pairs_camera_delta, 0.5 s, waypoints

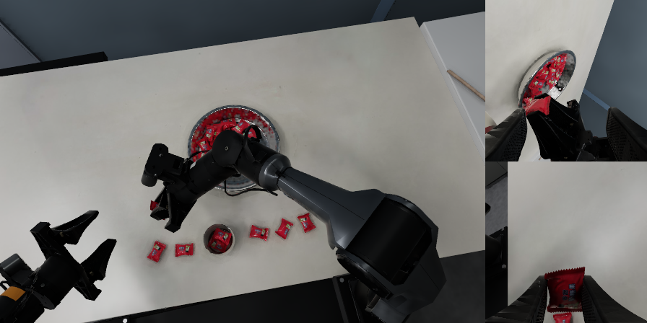R -166 92 614, -70 50 51, 4 -68 73, 27. L -254 123 539, 32 -56 77, -24 -83 -51, 63. Camera 760, -1 -31 -95

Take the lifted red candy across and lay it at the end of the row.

R: position x=-19 y=-13 z=-34 rotation rx=-5.1 ry=-4.4 rz=+8.9 grip=-5 | L: position x=+21 y=-1 z=-14 rotation rx=+1.4 ry=+9.0 rz=-6.5 grip=-1
